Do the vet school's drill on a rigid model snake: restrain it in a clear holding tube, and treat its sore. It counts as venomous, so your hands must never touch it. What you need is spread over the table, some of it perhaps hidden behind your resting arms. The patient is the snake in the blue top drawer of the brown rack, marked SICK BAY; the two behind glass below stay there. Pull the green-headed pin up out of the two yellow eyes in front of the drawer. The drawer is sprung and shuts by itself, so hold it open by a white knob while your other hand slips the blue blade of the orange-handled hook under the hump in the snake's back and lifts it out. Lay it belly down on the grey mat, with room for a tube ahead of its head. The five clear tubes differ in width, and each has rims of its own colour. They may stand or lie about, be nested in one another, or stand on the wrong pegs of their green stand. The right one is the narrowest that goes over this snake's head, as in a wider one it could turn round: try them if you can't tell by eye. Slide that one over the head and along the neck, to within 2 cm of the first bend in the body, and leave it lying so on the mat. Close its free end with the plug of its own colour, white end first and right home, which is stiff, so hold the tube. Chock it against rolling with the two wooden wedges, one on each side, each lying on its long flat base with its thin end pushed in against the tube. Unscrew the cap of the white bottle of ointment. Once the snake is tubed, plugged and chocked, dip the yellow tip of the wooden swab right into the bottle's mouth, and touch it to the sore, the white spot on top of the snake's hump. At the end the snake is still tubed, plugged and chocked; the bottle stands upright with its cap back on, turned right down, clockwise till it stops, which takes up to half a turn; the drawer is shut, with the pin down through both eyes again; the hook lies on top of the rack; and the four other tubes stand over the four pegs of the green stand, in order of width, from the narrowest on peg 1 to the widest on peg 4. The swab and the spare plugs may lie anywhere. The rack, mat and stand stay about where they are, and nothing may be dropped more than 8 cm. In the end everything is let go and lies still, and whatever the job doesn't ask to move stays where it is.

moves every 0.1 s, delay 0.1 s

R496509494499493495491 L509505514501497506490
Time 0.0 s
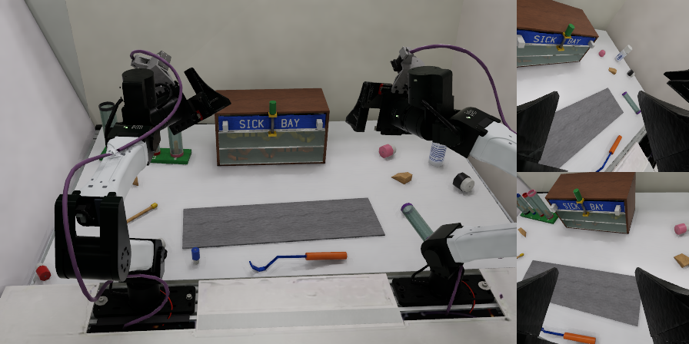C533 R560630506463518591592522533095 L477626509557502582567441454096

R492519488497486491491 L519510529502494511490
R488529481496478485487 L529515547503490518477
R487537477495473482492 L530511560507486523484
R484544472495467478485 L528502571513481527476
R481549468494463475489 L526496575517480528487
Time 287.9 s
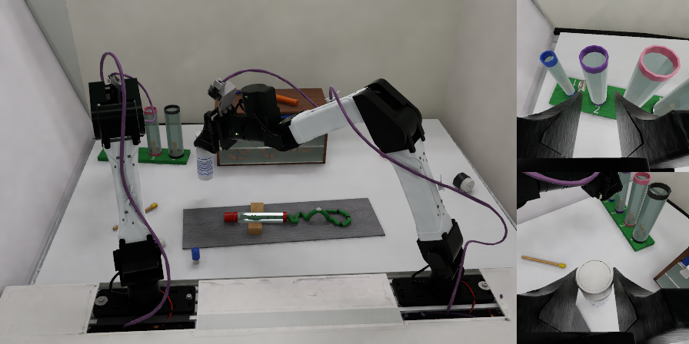C533 R464659534414518548549500587039 L412673577485521597599501515038

R490517495497496496490
R492517495497496496490
R496514495497497497490
R499508497
hold
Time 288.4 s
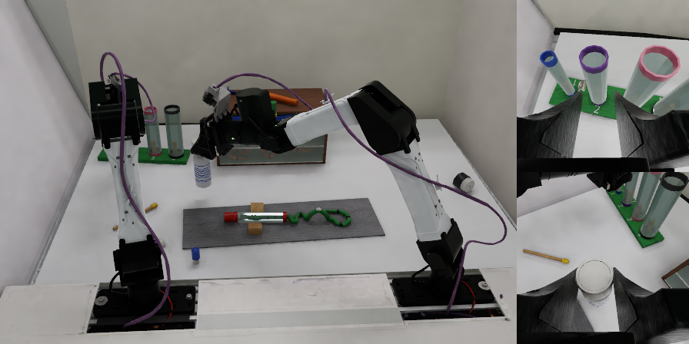C533 R462664533413522545546501589039 L412673577485521597599501515038

R500496501
R500495502
R500495502
R500496502
R500497501
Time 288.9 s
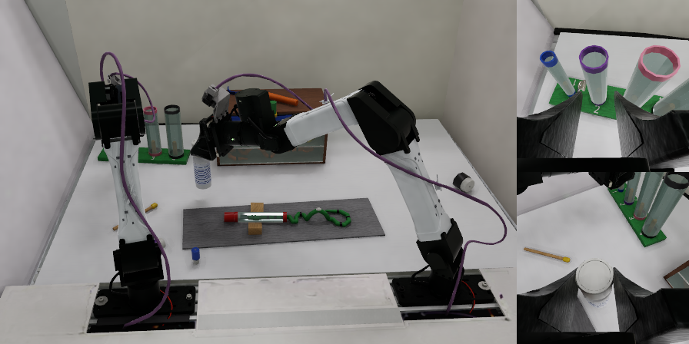C533 R462664532413523544545501589039 L412673577485521597599501515038

R501498501
R500498501
R500498501
R500498501
R501498501
R501498501
R500498501
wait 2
R500498501
R500511501
R500524500
R500532500
R502542500
R503540499498500497490
R503529498499500497490
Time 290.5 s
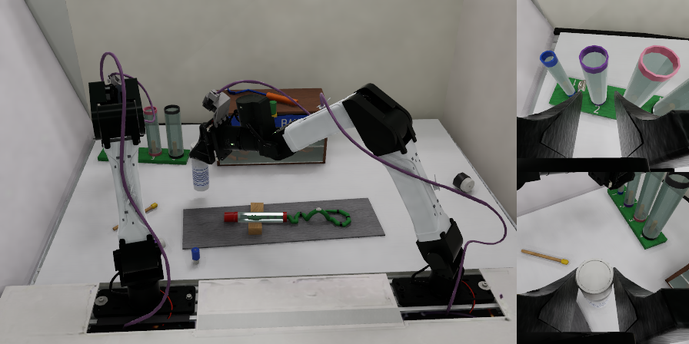C533 R461668533413520544545501589039 L412673577485521597599501515038

R503516499
R503510499
R503511499500500499524
R504512498499500498524
R503513498499500498523
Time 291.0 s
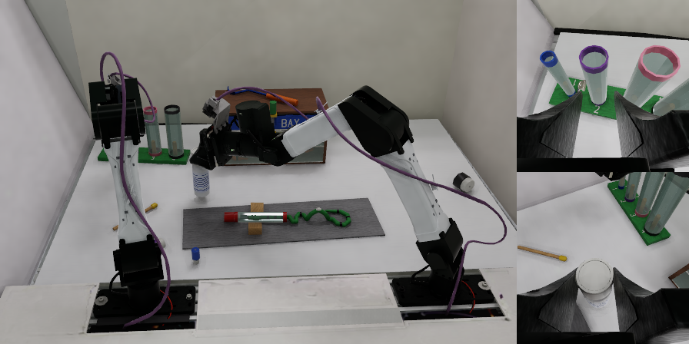C533 R461670533412519544545501589049 L412673577485521597599501515038

R504514498498500497500
R504514498498500496500
R503511499498500497500
R502508499498500497500
R501508499
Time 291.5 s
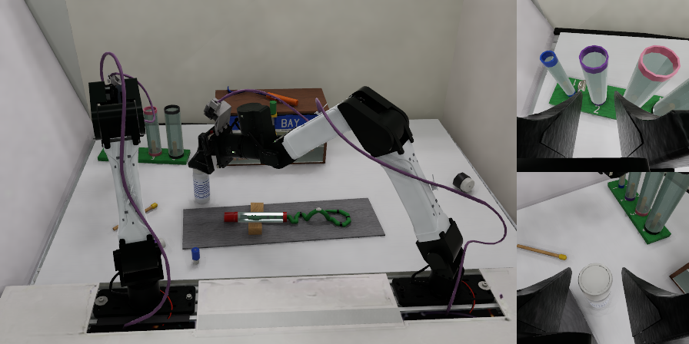C533 R461672532412519544545501589061 L412673577485521597599501515038

R501508499
R501507500
R501505500
R500504500
hold
hold
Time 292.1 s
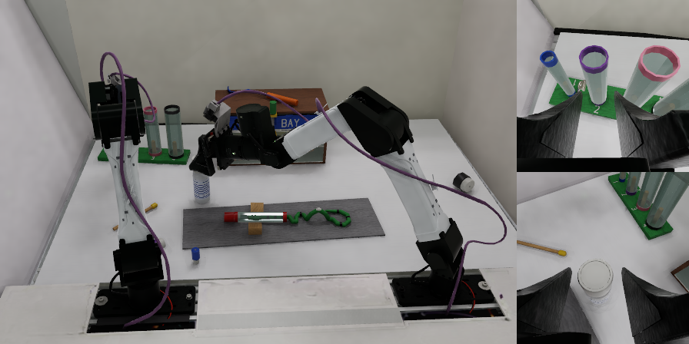C533 R462674532413522544545501589061 L412673577485521597599501515038

hold
R499497501
R499496501
R499496501
R499496501
R499496501
R499496500
R499496501
R499496501
R499496501
R499496500
R499496500
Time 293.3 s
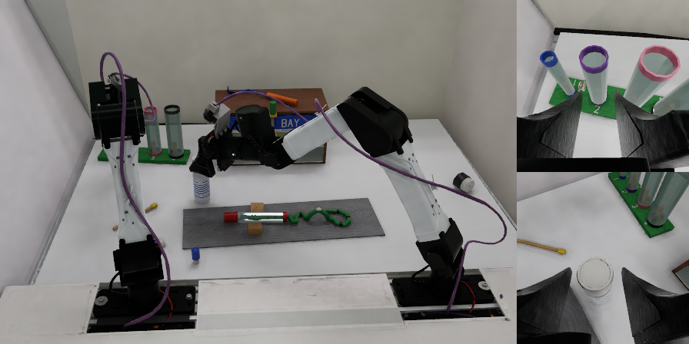C533 R462674532413523544545501589061 L412673577485521597599501515038

R500497500
R500497501
R500498500
R500498500
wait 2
R508489496 L503486498498502501500
R517481492 L507473495495503502500
R526473487 L519463485487509506511
R533464484 L530456479480515510511
R540460487500503501500 L542461471471522513518
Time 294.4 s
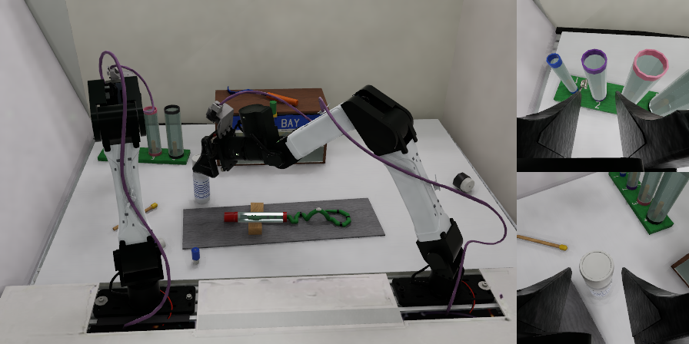C533 R465673530413524544545501589061 L413666574486526596599504513044

R545465491499506500500 L554476463463527515510
R560478496497510497500 L559501454455529515516
R571488499494514494500 L559521446449530516510
R584492502492518493500 L557532440447530516516
R590489503491521493500 L554534438447529517510
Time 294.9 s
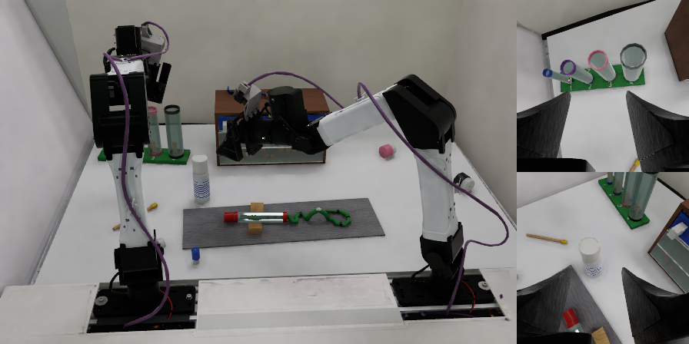C533 R480659527415522548550501587061 L429646567502548587597522485067

R593489502491522493500 L551542438446528518508
R594491501490522492500 L548548436444527519500
R594497500489521491500 L543552435446526519500
R595504498488521490500 L538549435449525519500
R595508496486521490500 L529546439455522518500
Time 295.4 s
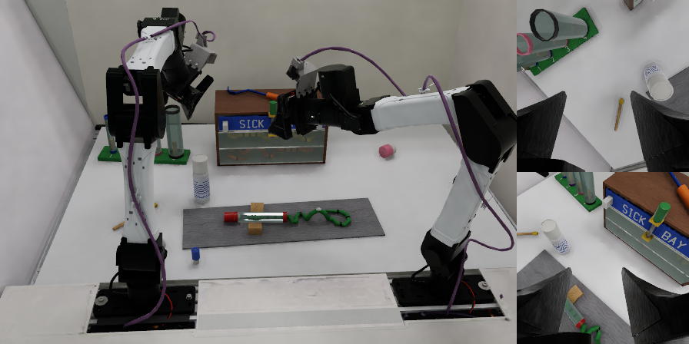C533 R516646529432527568571503570061 L454651550513587547576522439078

R594511494485521489500 L523541447460519517500
R593511493485521490500 L516535456467515514500
R592510492485520490500 L512530464472512512500
R587507492485519491500 L506523472478509509500
R581501491487516492500 L503517478482507507500
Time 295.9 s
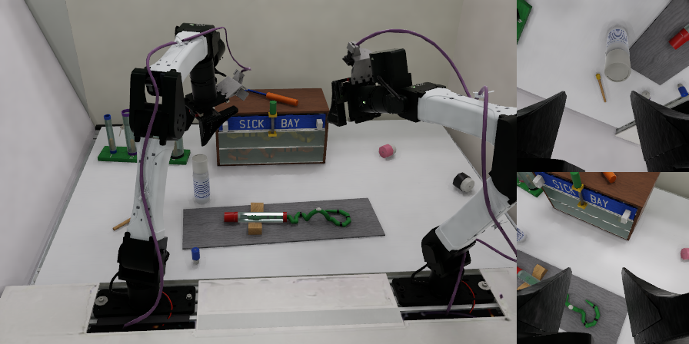C533 R548641531453537581587503549061 L464661537505599514560509420078

R566499490489512493500 L499513484487505505500
R555502488489509494500 L498511487489503504500
R541505487490506495500 L498510489490503504500
R533505488491504496500 L498511489490503503500
R522506489493501497500 L498510489490503503500
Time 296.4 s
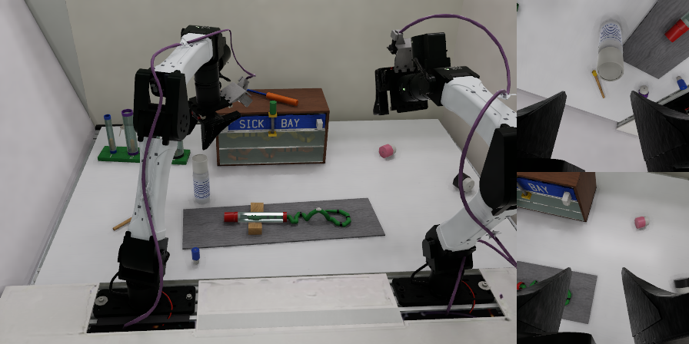C533 R577637531476547585596501527061 L465663535502600508557506418078

R514504491495500497500 L499511490490502503500
R506505492496499498500 L499510491491502503500
R502504493497498499500 L500507493494501502500
R501504494497499499500 L499502494496501501500
R501503494 L499498496
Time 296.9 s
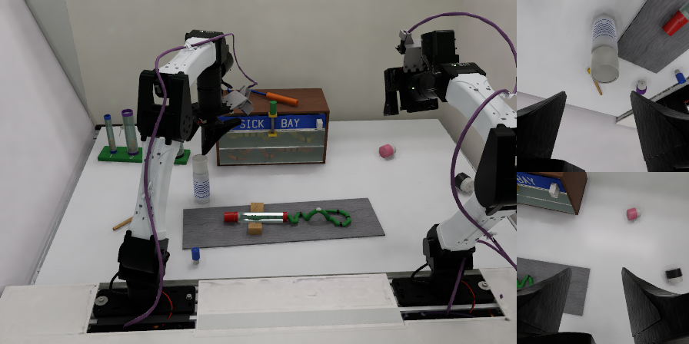C533 R582638530478550584597500525061 L465666533499600500555500416078

R501503495 L499497498
R501503495 L499498498
R501503496 L499499498
R501502497 L499500497
R500500498 L499500497
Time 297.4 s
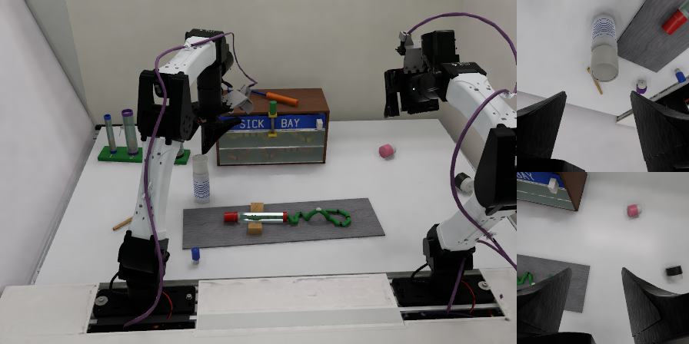C533 R582639529478552583597500525061 L465665533499600500555501416078

L499500497
L499500497
L499500497
L499500497
L499500497
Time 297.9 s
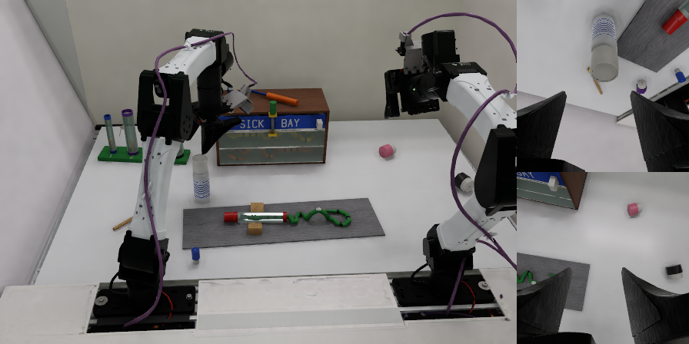C533 R582639528478553582597500525061 L465665533499600500555501416078

L499500497
L501510496499500500488
L502520494499500500488
L503528494499500500491
L506526502505500499500
L509518515512500497500
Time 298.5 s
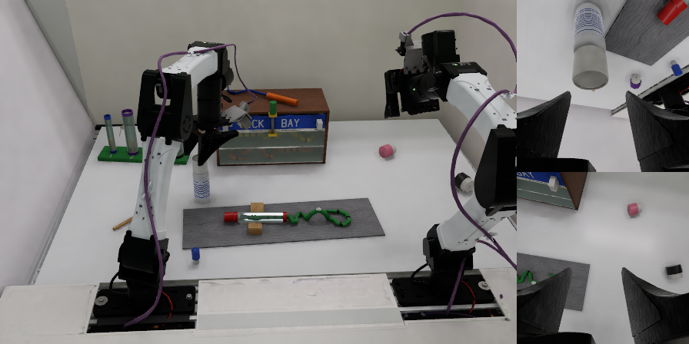C533 R582639528478552582597500525061 L463673527495599488555492417066

L510513520515499496500
L509505521515499496500
L508500520515499496500
L507496519514499496500
L507495517513499496500
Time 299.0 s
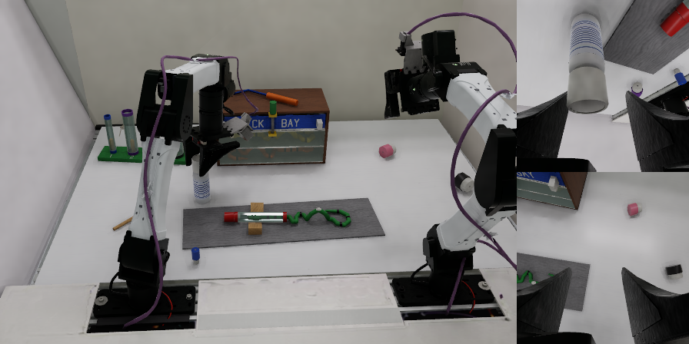C533 R582639528478552582597500525061 L464679527496599488554492416066

L506494516512499496500
L506494516512499497500
L506494515511499497500
L505496514509499497500
L504501511506499498500
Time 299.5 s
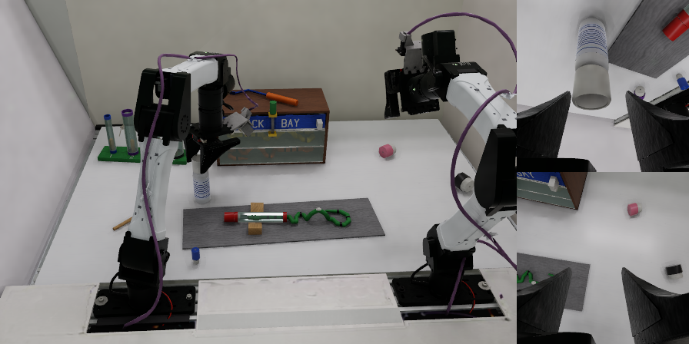C533 R582639528478552582597500525061 L465677529498600495554497416066

L503504507503499499500
L502504503
L501502501
hold
hold
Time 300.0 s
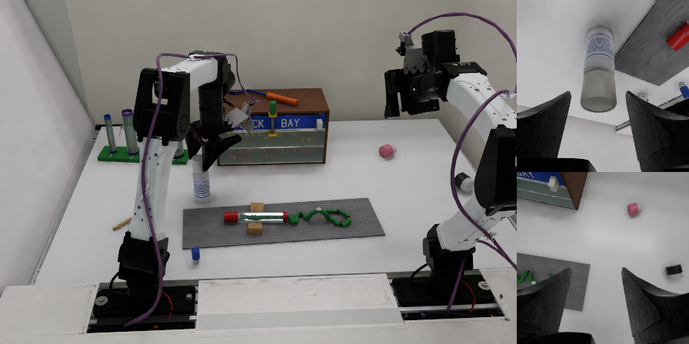C533 R582639528478552582597500525061 L466677531499600500555501416066

hold
L500502499499500500460
L500501499499500500460
L500501499499500500460
L500501499499500500462
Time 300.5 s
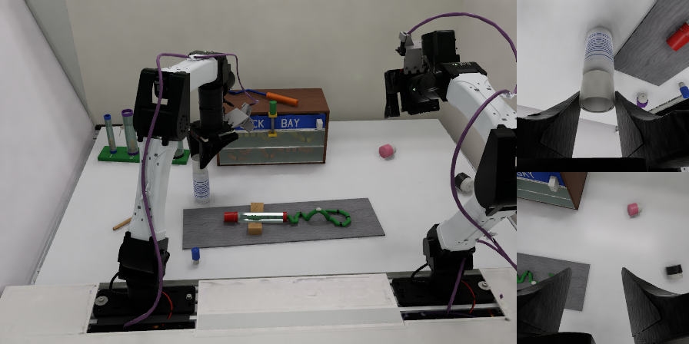C533 R582639528478552582597500525061 L466677531499600500555501416039

L500501499499500500462
L500501499499500500462
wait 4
R490510501504490502500 L500491499
R479520501508481504500 L500481499
R466536501513469506505 L500471499
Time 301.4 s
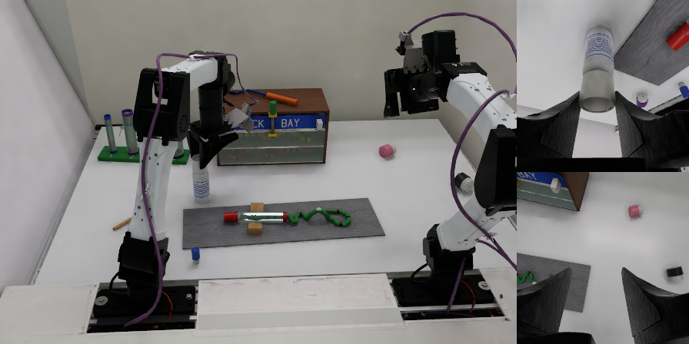C533 R581639529475550583596501528061 L465677531499600500555500416039

R456545500516461506505 L501465501
R448544502520455507507 L502465494500499499490
R444538503524451509500 L504467486499499498490
R443535504526449510500 L512464474501497494490
R443536502527448510500 L519457466505495490490
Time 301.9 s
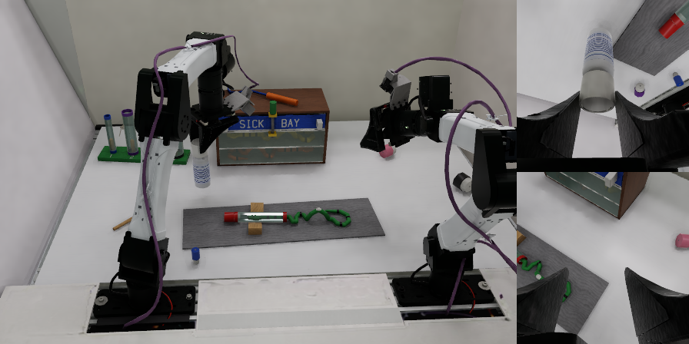C533 R567659529437535569575503566069 L466666531500600501555501417039

R445533498528450510500 L540452466511492482490
R448529494529451511500 L557450467515490476490
R455521491528457510500 L577465481515489470490
R459517487526461509500 L591484497513489467490
R467509487522468508500 L591506517509490469490
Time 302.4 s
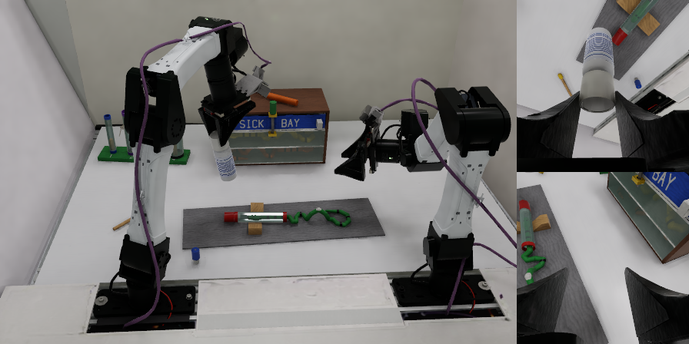C533 R550677532406514532532493595069 L483652517519598511561497420039

R473504490520473507500 L588518531508491471490
R481502491514480505500 L573522536508493475490
R487504490509485503500 L560527537507494479490
R492504489504490501500 L546525533506496483490
R495505490500494500500 L538520529506498486490
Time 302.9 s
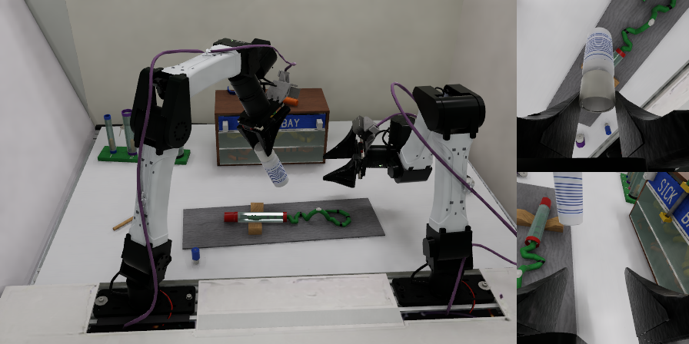C533 R542678531401503510509475596069 L506661520539591516565485425039

R496507491497496500500 L531510525507499488490
R496508492496497500500 L526504520507500490490
R496509493496497499500 L521499516506500491490
R497510492494498499500 L516497513506501492490
R497510493494498499500 L513497512505501493490
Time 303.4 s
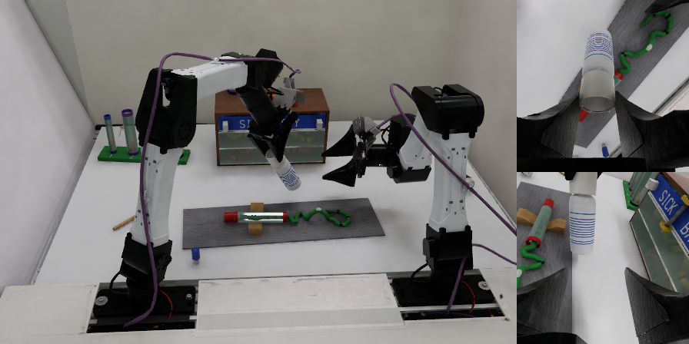C533 R541677531400502505505469595069 L513668525545587518566481427039

R499508495494499499500 L512497511504501494490
R500508496495500499500 L511495511504501495490
R501505497496500499500 L511495511504501495490
R500503498 L510495510504501495490
R500502499 L509495509504500496490
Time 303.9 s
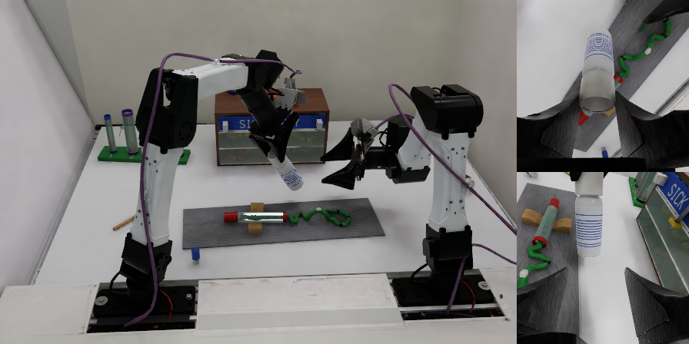C533 R540679529400503504503474597069 L514669525547586519565480427039

L506494507504500497490
L504496504502500498490
L502497502
L500498500
hold
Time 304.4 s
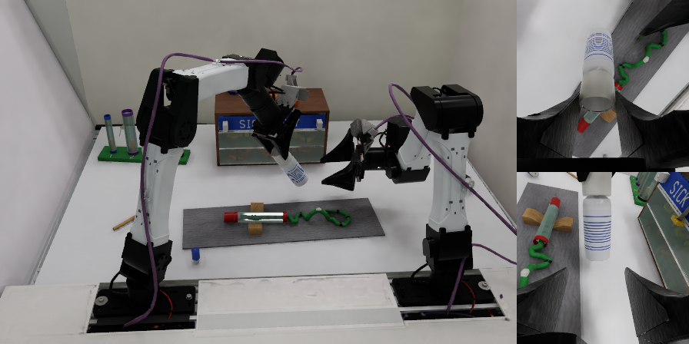C533 R540680529400503504503475597069 L516668527550584521564480426039

hold
hold
hold
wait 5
R488499501
R475500501
